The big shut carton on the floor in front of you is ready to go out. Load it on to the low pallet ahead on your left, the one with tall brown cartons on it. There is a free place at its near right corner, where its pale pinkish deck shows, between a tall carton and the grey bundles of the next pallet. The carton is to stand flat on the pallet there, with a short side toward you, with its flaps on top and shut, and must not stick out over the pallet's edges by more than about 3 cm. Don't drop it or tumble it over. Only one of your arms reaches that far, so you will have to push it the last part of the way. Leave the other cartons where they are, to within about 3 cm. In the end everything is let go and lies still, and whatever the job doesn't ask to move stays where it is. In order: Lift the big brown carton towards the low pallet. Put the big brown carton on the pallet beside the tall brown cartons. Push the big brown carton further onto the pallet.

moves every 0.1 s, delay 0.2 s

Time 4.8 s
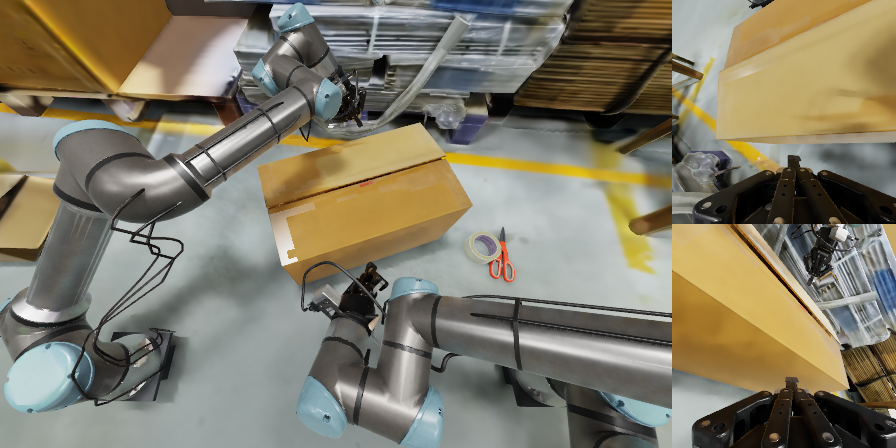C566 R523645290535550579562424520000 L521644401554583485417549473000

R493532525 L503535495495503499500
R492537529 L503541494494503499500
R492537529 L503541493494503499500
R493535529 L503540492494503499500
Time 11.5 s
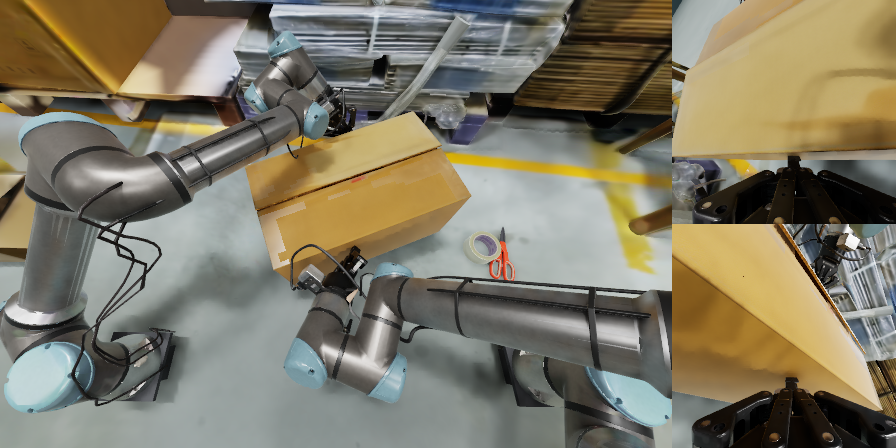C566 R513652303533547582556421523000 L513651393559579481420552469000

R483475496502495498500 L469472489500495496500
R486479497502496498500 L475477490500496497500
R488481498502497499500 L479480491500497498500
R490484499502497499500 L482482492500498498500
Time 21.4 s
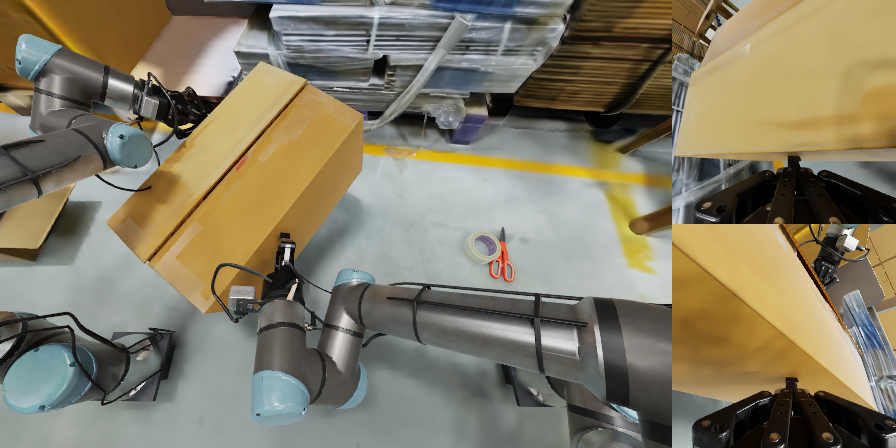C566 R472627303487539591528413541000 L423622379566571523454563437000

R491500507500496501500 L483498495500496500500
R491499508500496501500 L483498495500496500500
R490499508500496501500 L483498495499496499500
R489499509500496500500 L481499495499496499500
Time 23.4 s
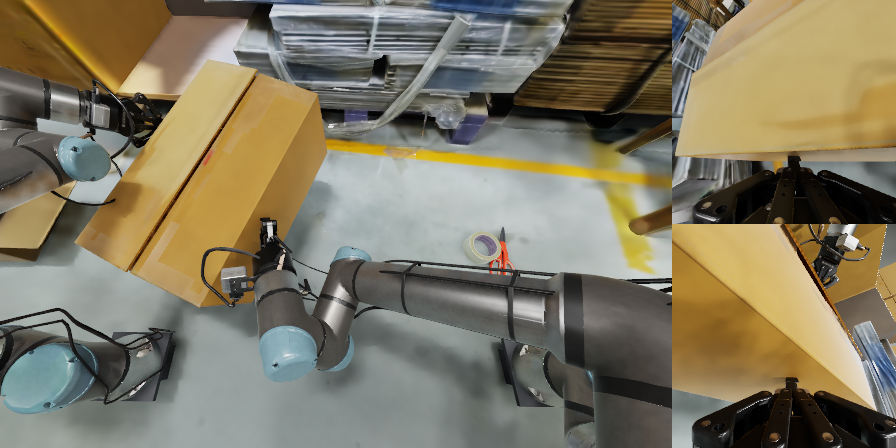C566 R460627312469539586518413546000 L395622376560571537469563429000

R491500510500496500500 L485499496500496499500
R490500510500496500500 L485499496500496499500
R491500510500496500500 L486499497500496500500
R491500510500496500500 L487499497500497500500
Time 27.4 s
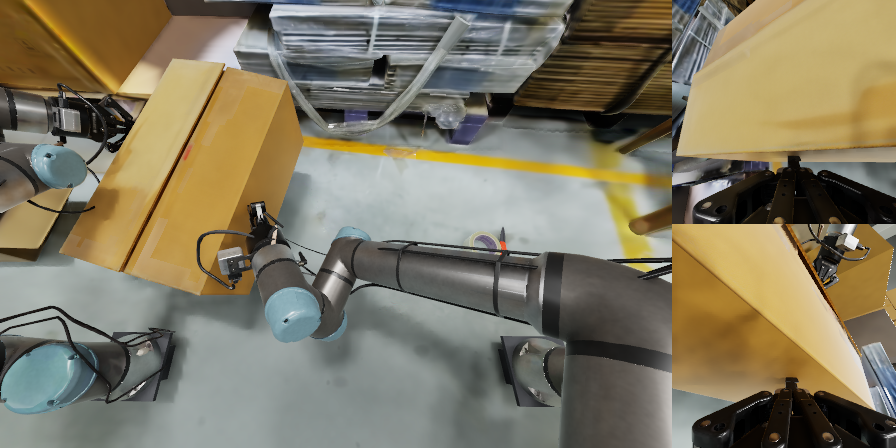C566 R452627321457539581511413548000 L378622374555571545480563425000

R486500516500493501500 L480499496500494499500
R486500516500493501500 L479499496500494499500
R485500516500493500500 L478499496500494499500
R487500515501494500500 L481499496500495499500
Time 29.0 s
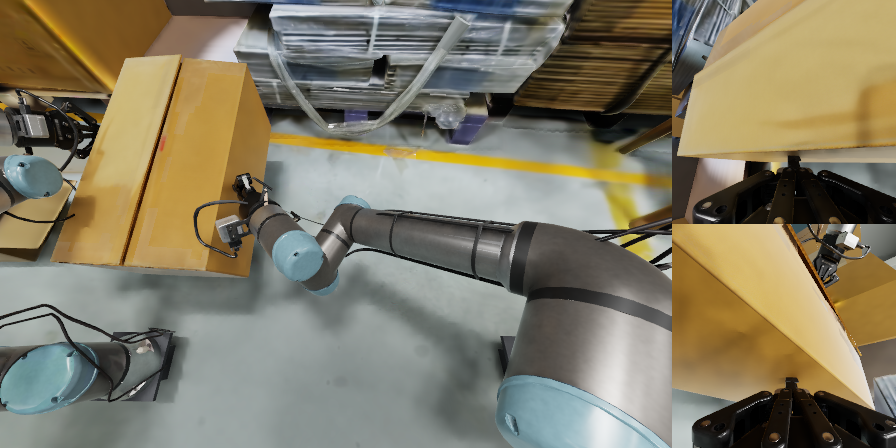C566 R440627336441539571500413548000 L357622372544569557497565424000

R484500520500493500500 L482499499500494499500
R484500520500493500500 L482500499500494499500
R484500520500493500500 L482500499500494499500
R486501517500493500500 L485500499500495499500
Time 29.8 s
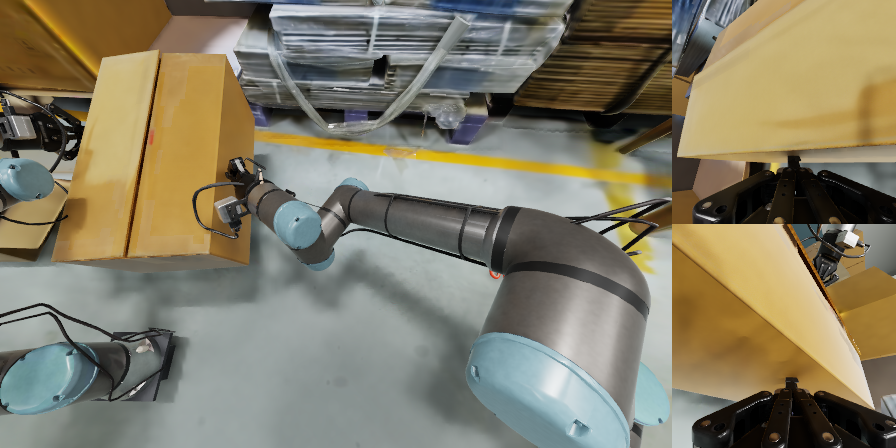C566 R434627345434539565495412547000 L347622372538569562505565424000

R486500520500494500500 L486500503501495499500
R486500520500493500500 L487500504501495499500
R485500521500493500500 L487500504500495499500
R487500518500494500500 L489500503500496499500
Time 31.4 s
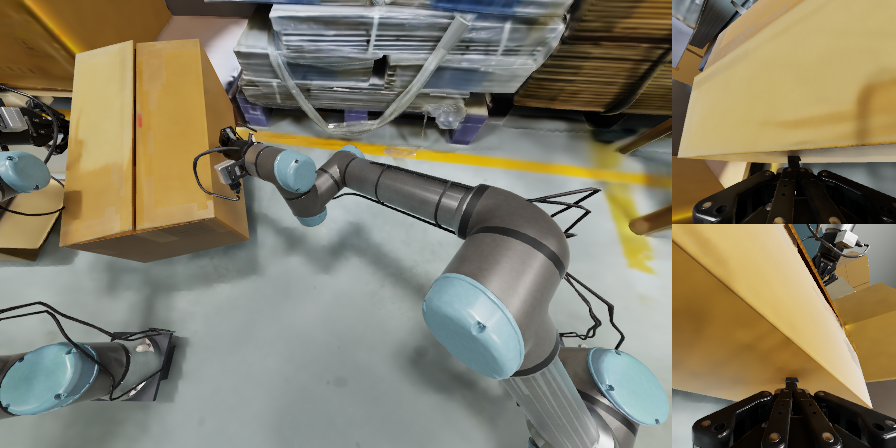C566 R424627366425538554488412546000 L334622378528569567516565426000

R492501522 L497499520
R492501522500498500500 L497499521
R492501522 L497499521
R492501519 L498499519
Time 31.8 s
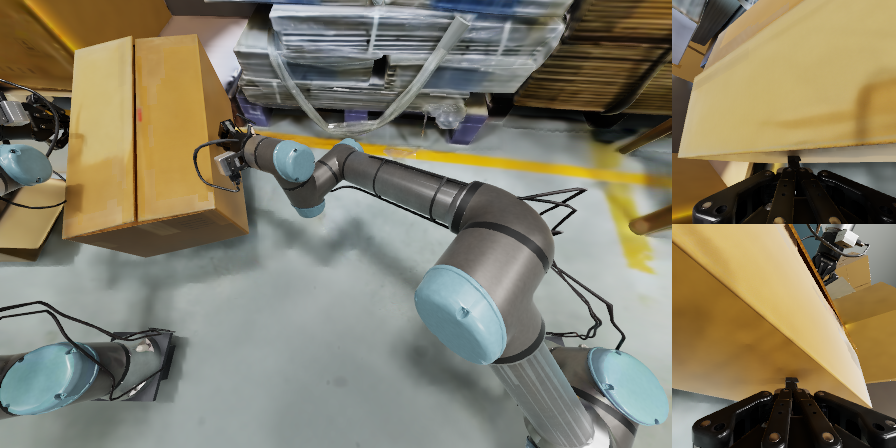C566 R423627371425538554487412545000 L332622382528568567517565426000

R493501519 L499499520
R494501519 L500499521
R494501520 L501499522
R494501521 L501499523
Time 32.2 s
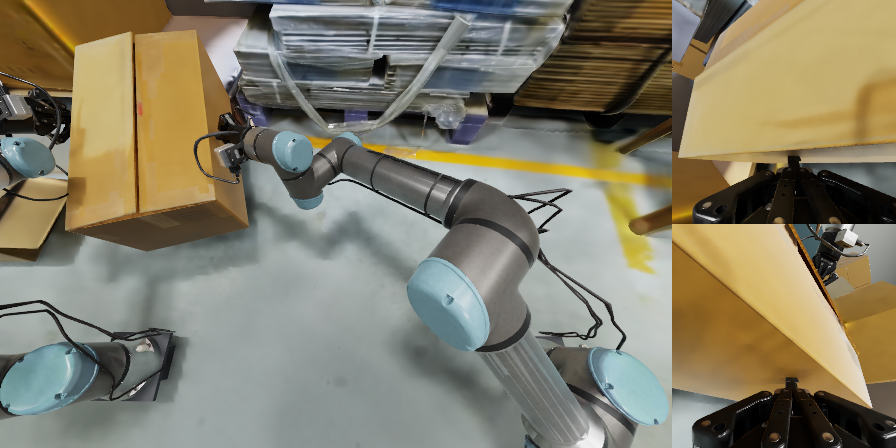C566 R421627377424538553487412545000 L331622388527568568518566427000

R494501522 L502499524
R494501522 L502499525
R494501522 L502499525
R495500518 L503499522
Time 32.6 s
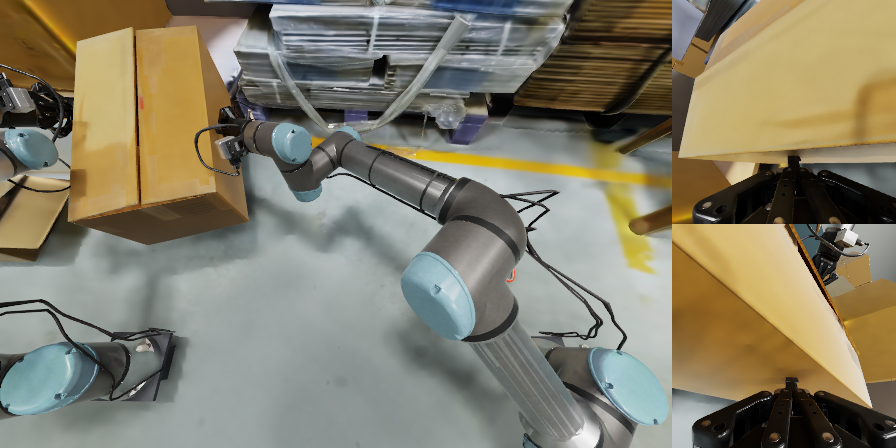C566 R420627383424538553487412545000 L330622393527568568518566427000

R495500518 L503499522
R495500517 L504499523
R495501518 L504499524
R495501518500500501500 L504499525
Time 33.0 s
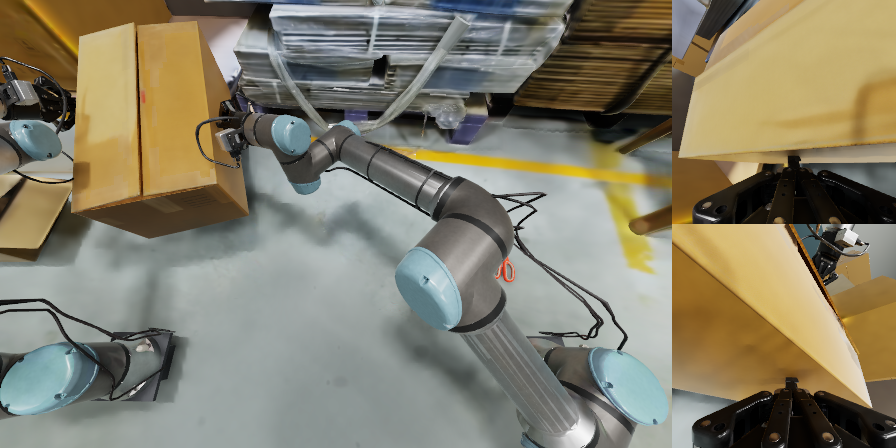C566 R420627388424538553487412545000 L329622398527568568518566427000

R495501519 L505499525500502500500
R496501519 L505499525
R496501519 L505500526
R496501516 L505500523
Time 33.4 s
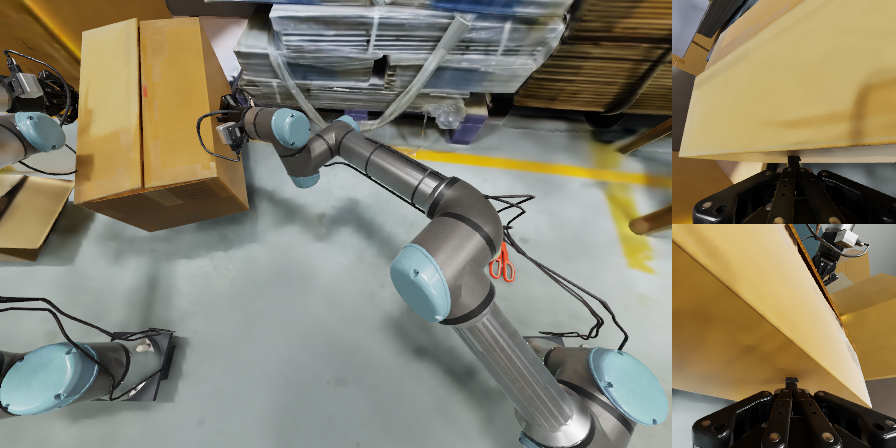C566 R419627394425538553487412545000 L329622404527568568518566427000

R496506513501500500500 L505503519501502500500
R495512511503500501500 L504506516503502500500
R495517510504500501500 L504509513505502500500
R495520509505500501500 L504511512506502500500
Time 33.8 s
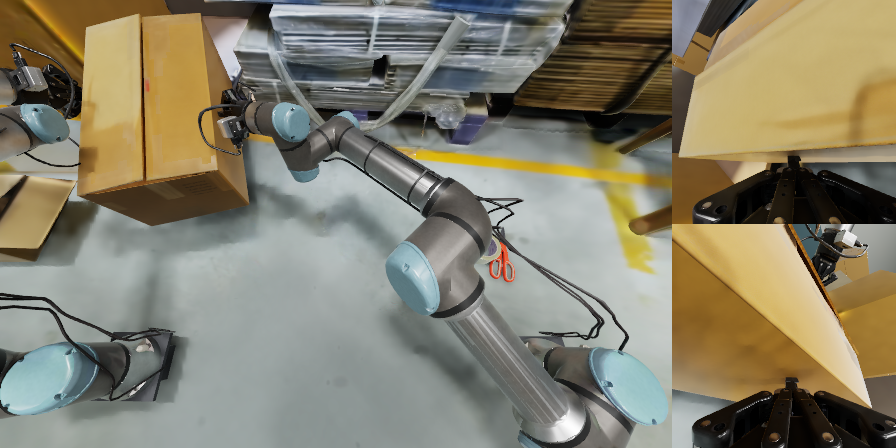C566 R419627398425538554488411545000 L329622409527568568517566427000

R495520509506500501500 L504511511506502500500
R495520508506500501500 L504513510506502500500
R496517506506499501500 L504511508505501500500
R496516504505499501500 L505510507505501501500
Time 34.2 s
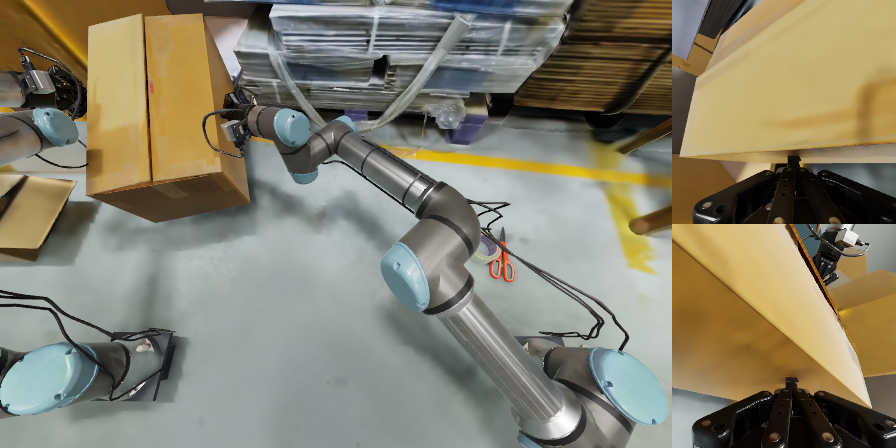C566 R419631401425535556489410542000 L328625412527565571516569430000

R496515503505499501500 L505510505505501501500
R496514502505499502500 L505509504505501501500
R496513501505499502500 L505509503504501500500
R496512501504499501500 L505508503504501500500
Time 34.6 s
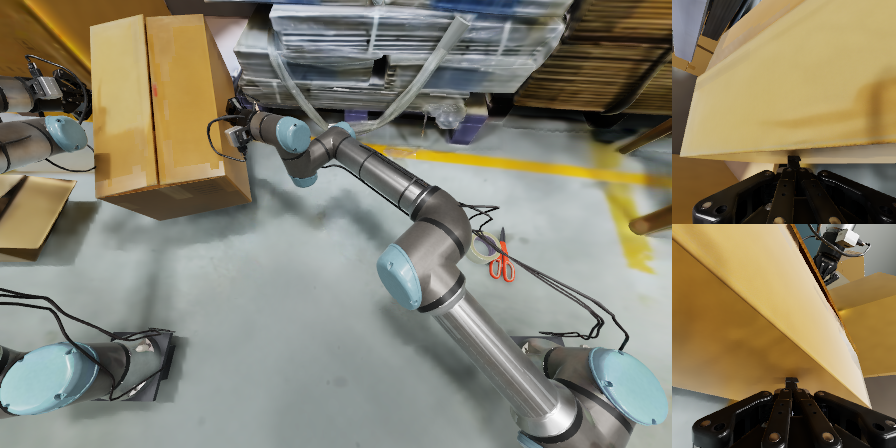C566 R418635403424532557489408538000 L328627414527562573516572433000

R497511500504499501500 L505507502504501500500
R497510500503500501500 L505507502503501500500
R497510500503500501500 L505506502503501500500
R497509500503500501500 L505506501503501500500
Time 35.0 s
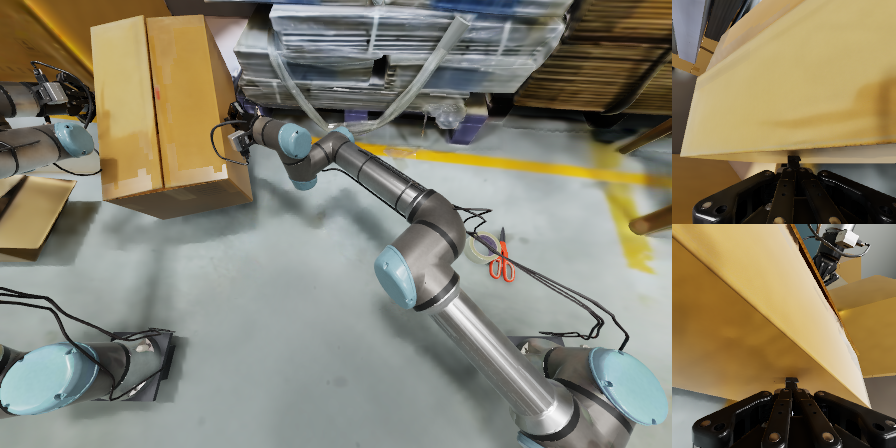C566 R418638404424529558490407534000 L328629415526560576515575436000

R496509499 L505505501
R496509499 L505505501
R496508498502499500500 L505504501502501500500
R496506498 L505504501
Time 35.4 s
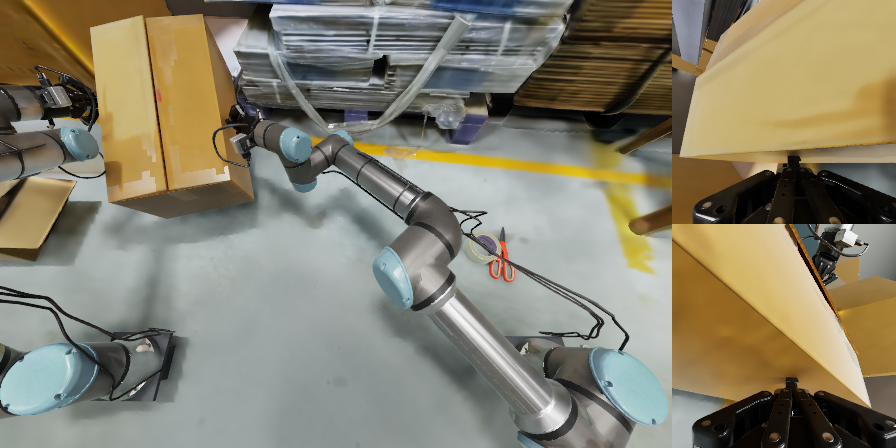C566 R418640404424527559491406532000 L328630415526558577515577437000

R496506497 L506503501
R496506497502499500500 L506503501
R496506497 L506503500501502500500
R497506497 L506503500
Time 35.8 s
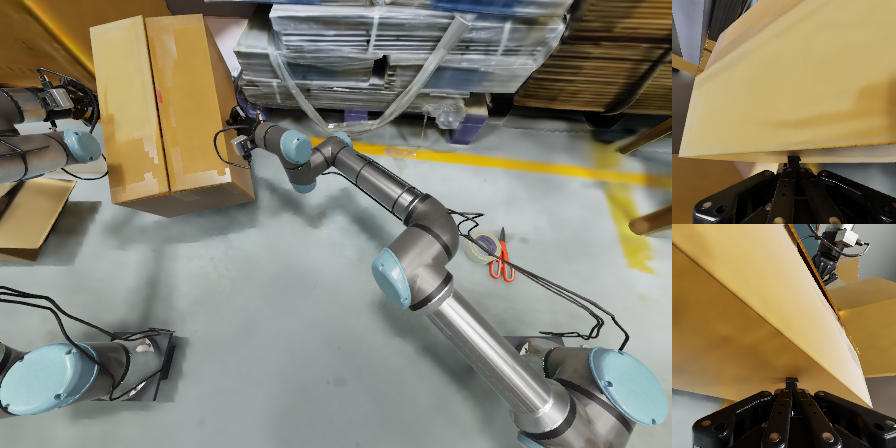C566 R418641405424526559491405530000 L328631415526557578515578439000

R497506497 L506503500502502500500
R497506497501499501500 L506503500
R497506497 L505503500
R496506497502499501500 L505503500
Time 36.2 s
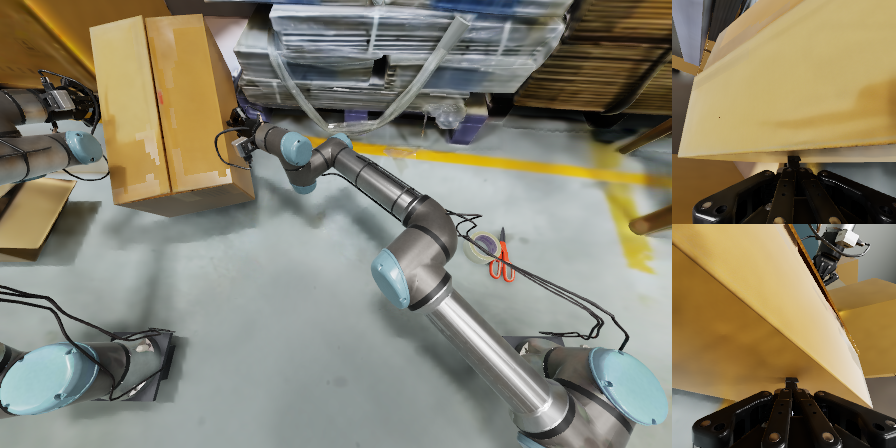C566 R418642405424526560491405529000 L328631415526556578514578439000

R496506498 L505503500501501500500
R497506498 L505503500
R497506498 L505503500502501500500
R497505497 L505503500
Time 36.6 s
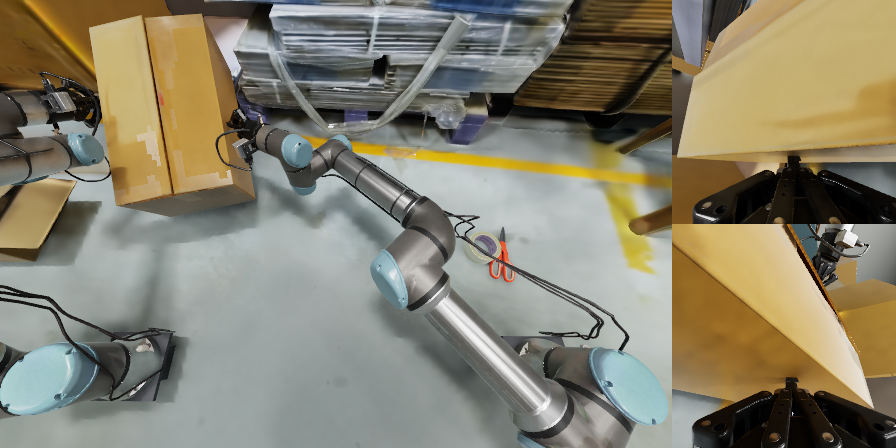C566 R418643405424524560492404528000 L328632415526555579514579440000

R497504497 L505502500
R497502497 L505502500
R497502497 L506501500
R497501497 L506501500
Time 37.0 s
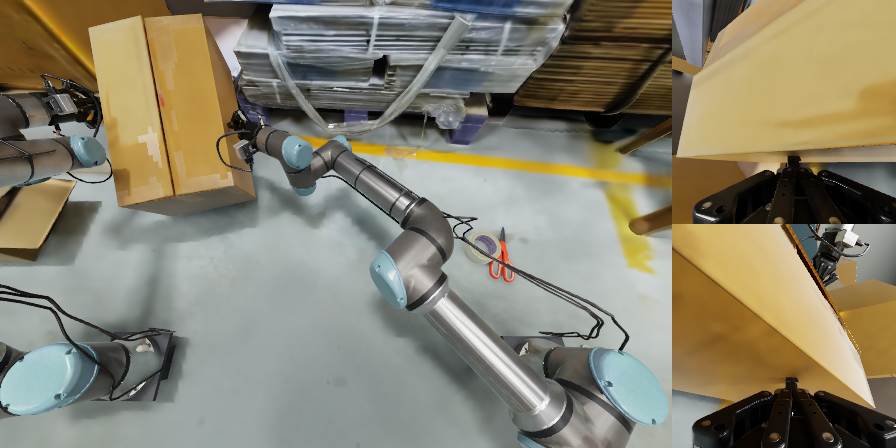C566 R417644405424524560492404528000 L328632415525555580514580441000

R497501497 L506501500
R497501497 L506501500
R497501497 L506501500
R497501497 L506501500
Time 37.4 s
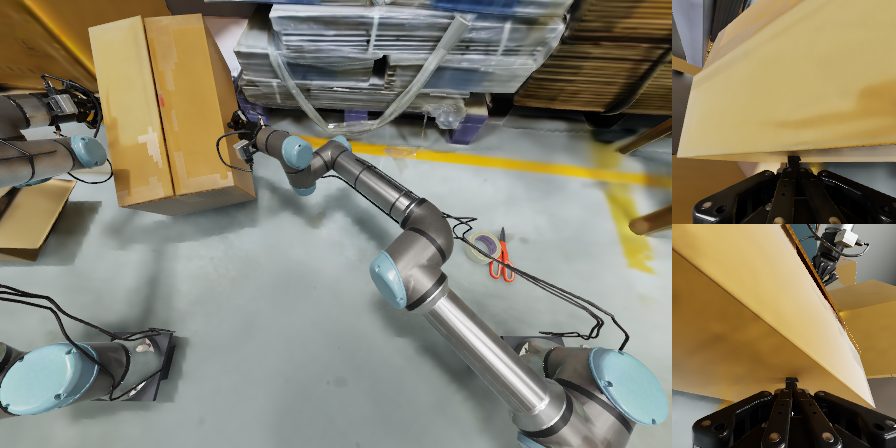C566 R417644405424524560492404528000 L327633415525554580514580442000

R497501497 L506501500
R497502497 L506501500
R498502497 L506501500
R499502496 L505501500
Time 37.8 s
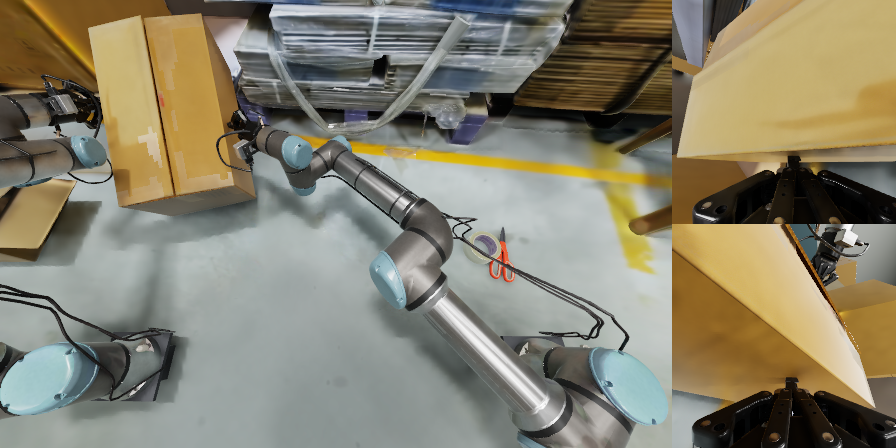C566 R417644405424524560492404528000 L327633415525554580514580442000

R500502496 L504500500
R501501497 L503500500
R501499498 L501500500
R502499498
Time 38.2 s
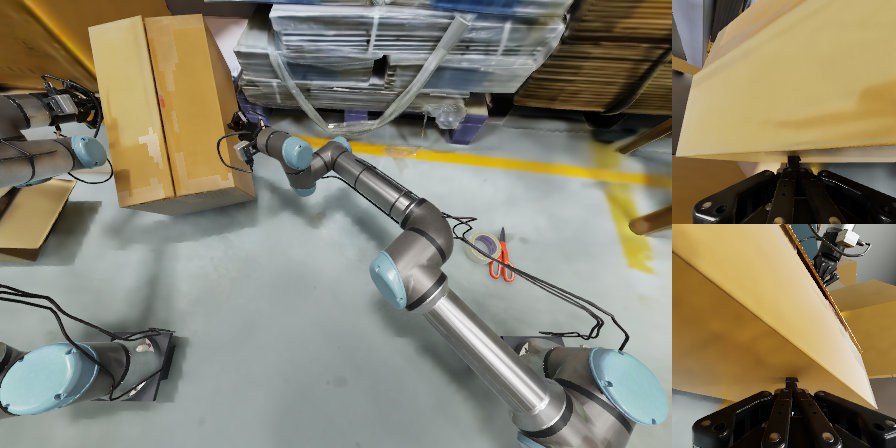C566 R418645405424524560491404528000 L328633415526554580513580442000

R502499499 L499500500
R503499499 L498500500
R504499500 L497500500
R505499500 L496500500
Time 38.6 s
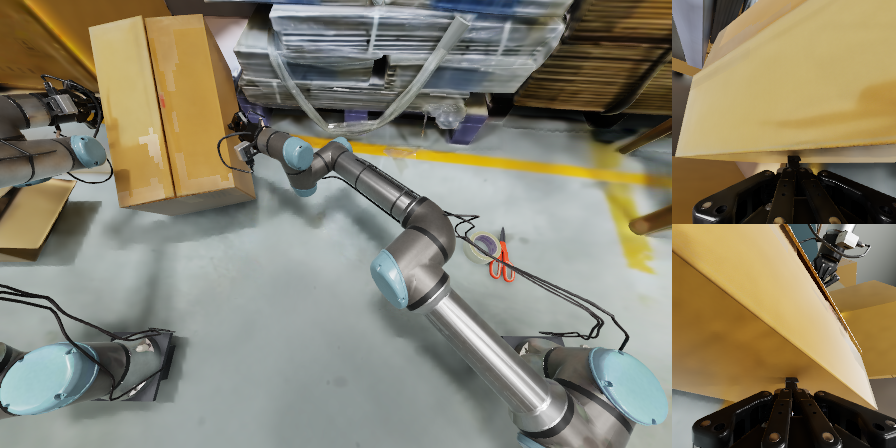C566 R418645404423524559491404528000 L328633415526554580513580441000

R505499500 L496500500
R504499500 L496500500
R502499500 L497500500
hold
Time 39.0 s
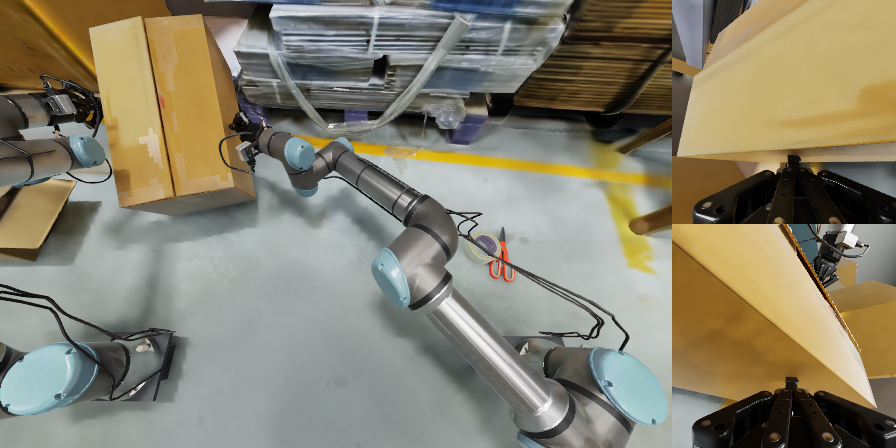C566 R419645404423524559491404528000 L327633415526554580513580441000

hold
hold
R504499499 L494498498
R507500497 L489497496
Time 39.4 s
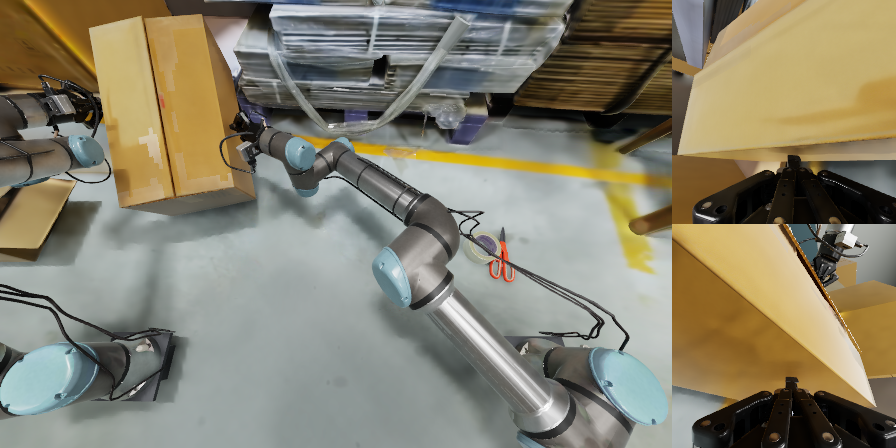C566 R419645404423524559491404528000 L326633415526554580513580441000

R517500492 L488491480499504504500
R525499488501500499500 L489485465498508509500
R537497482502497496500 L497476441497514517500
R546494477503495493500 L504472422495519524500
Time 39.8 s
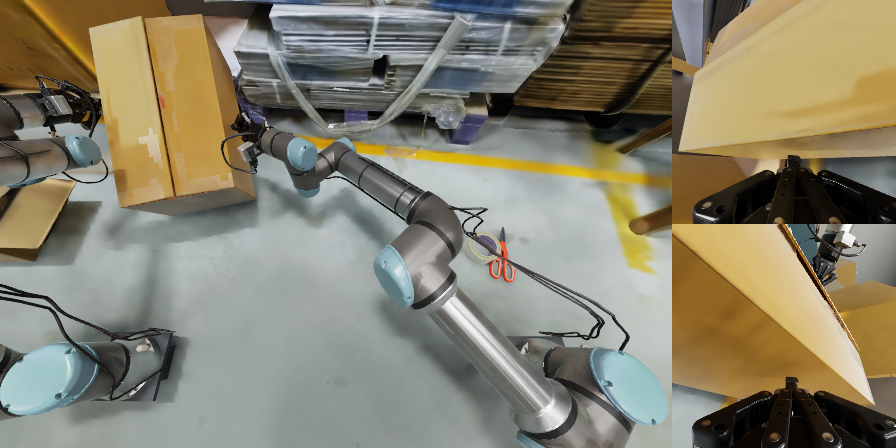C566 R422644403423524559491404527000 L324632413527555579511580441000

R553491473503493491540 L515472407494524530540
R557489470504492489540 L523474398494527534540
R560488469504491488540 L537485397493529537540
R561488468504491487540 L549494399493531538540
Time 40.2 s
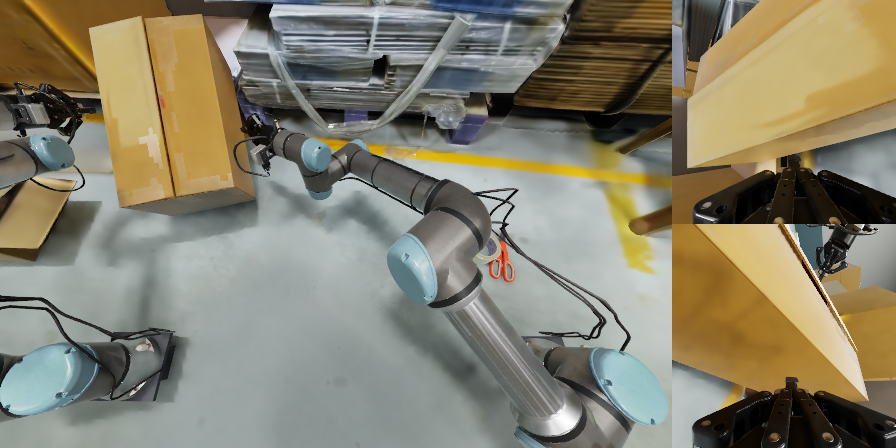C566 R431643399422526557486404525000 L325626398527562573489578438000

R561488468504491487540 L561509407493530538540
R561488468504491487540 L570521414493530537540
R561488468504491487540 L577530422493529536540
R561488468504491487540 L580536427493529535540
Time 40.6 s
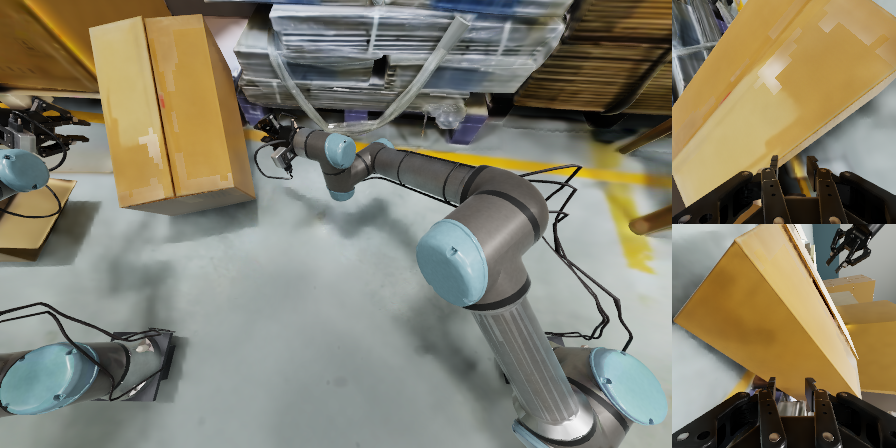C566 R447640391421534552473406520040 L338624371522575562448563442040

R561488468504491487538 L582539430493528535540
R560488469504490487524 L583540432494528535534
R559488470504491487510 L583541433494528535519
R557489471504491488508 L583541434494528535508
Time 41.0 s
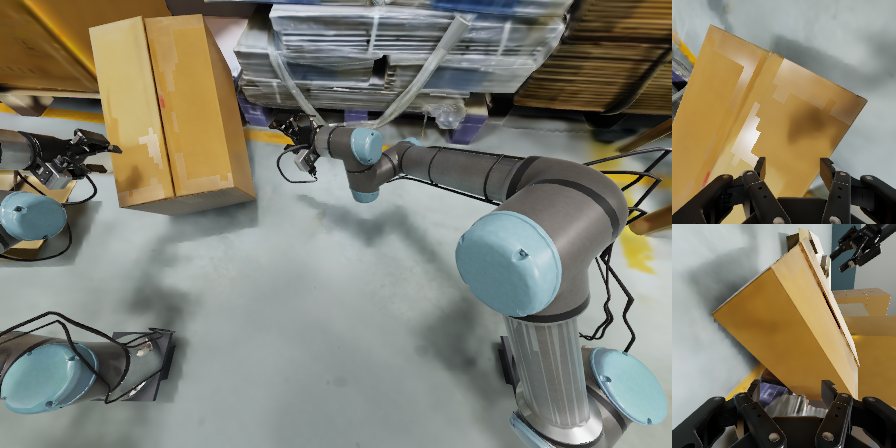C566 R462636383422540547461409514079 L358632354512584553420540455079

R551490474503492489500 L576552446498525534506
R545492477503493490500 L569562458502522532500
R534494482502494493500 L550576484511513526500
R526496486501496494500 L534587506518506519500
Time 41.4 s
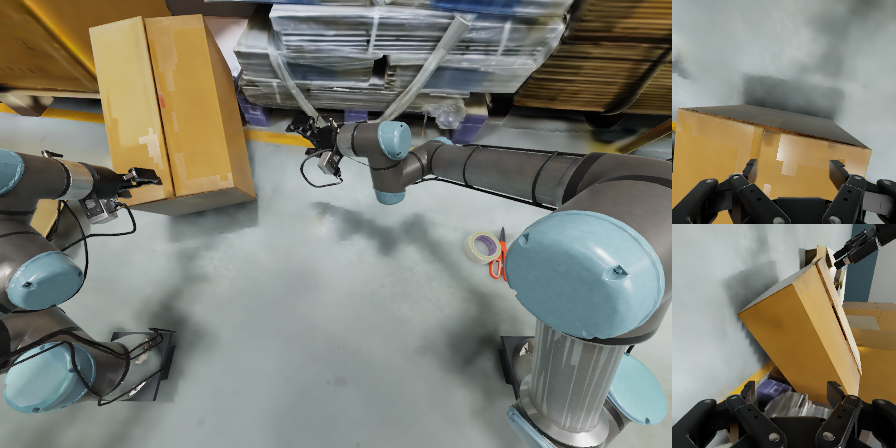C566 R475633377423547543452413508087 L378644339498588548404513473087

R516498491501497496500 L519592524523501513500
R509499495 L508573524520499508500
R505500498 L500570528520498506500
R502500499 L496553522516499504500
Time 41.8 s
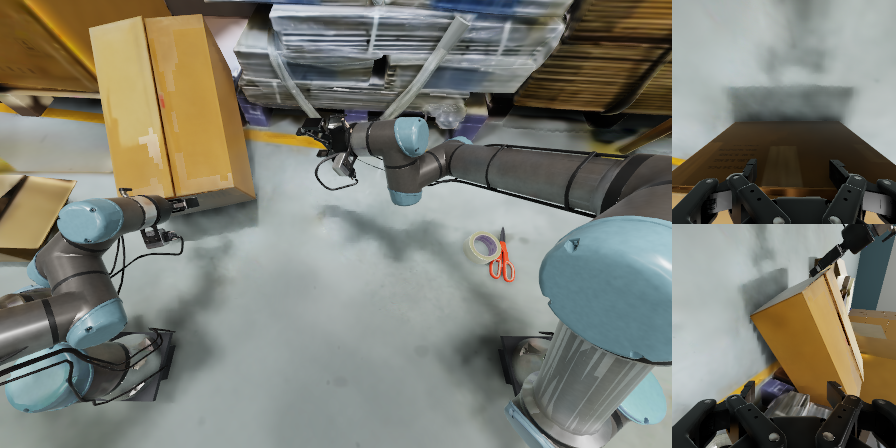C566 R481632373423550541448415505087 L387665342488579560402500479087

L493557527517499504500
L493546521514500503500
L491557528516500504500
L490562530514500503500
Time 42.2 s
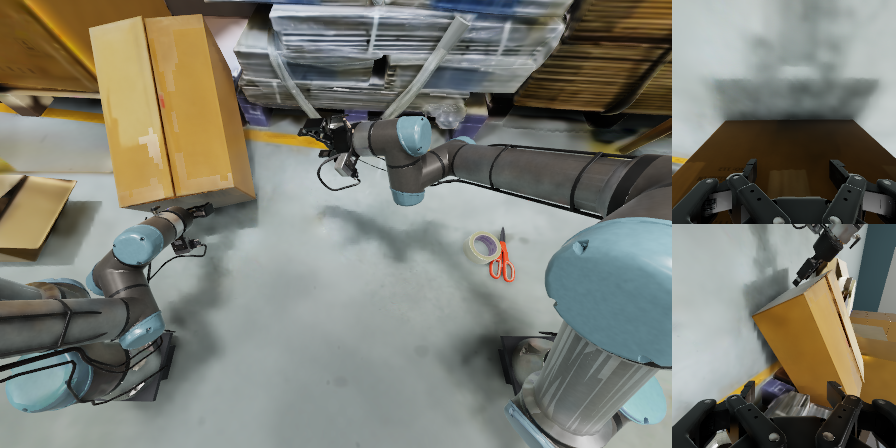C566 R481632373424550541447415505087 L386677347485571569402500478087

L489568533511500502500
L489564531508500502500
L490559527506500501500
L492546521504500501500
